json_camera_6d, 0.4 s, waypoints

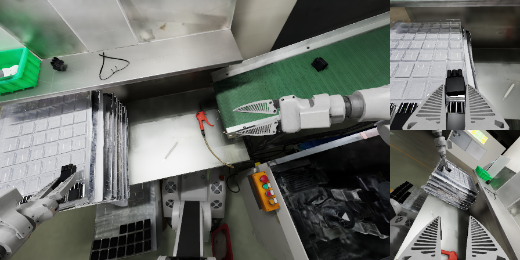R 145 -30 463, -87 9 49, -21 -96 -19, 62. L -475 181 527, -16 -33 93, 97 -23 8, 45. Camera 890, -2 -37 -93
{"right": {"position": [0.145, -0.030, 0.463], "rotation": [-0.453, 0.266, -0.851, -0.208, -0.960, -0.189], "gripper": 0.062}, "left": {"position": [-0.475, 0.181, 0.527], "rotation": [-0.191, -0.913, -0.360, 0.969, -0.234, 0.079], "gripper": 0.045}}

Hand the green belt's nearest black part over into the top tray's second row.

{"right": {"position": [0.145, -0.030, 0.463], "rotation": [-0.454, 0.265, -0.851, -0.206, -0.960, -0.189], "gripper": 0.064}, "left": {"position": [-0.473, 0.190, 0.551], "rotation": [-0.194, -0.914, -0.356, 0.969, -0.236, 0.076], "gripper": 0.034}}
